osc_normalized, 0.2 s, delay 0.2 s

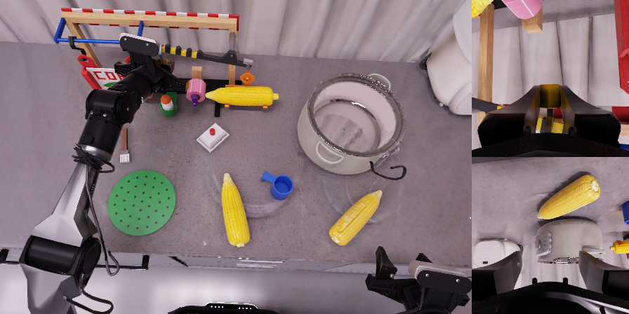R 205 -330 169, 80 -10 -59, 13 99 1, 72. L 617 166 209, 85 -22 -48, 26 97 1, 21. Camera 139 0 772, 40 -1 -91, 3 -100 2

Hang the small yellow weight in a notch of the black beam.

[0.000, 0.000, 0.000, 0.000, 0.000, 0.000, -0.68, 0.030, 0.000, 0.001, 0.000, 0.000, 0.000, 1.00]
